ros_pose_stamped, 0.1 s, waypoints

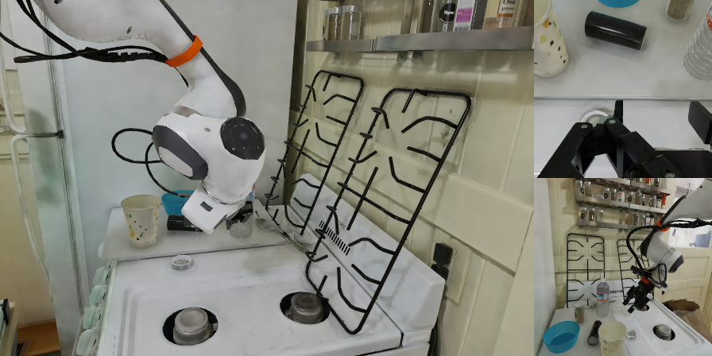R 498 166 93, 10 67 -74, 99 -16 -2, 65. Camera 255 -537 460, 44 84 -32, 89 -45 5
pose: {position: {x: 0.4976, y: 0.1658, z: 0.0925}, orientation: {x: -0.712, y: -0.601, z: -0.272, w: 0.242}}
gripper: {position: 0.0652}

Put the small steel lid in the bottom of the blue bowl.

pose: {position: {x: 0.4538, y: 0.1519, z: 0.0980}, orientation: {x: -0.734, y: -0.618, z: -0.217, w: 0.181}}
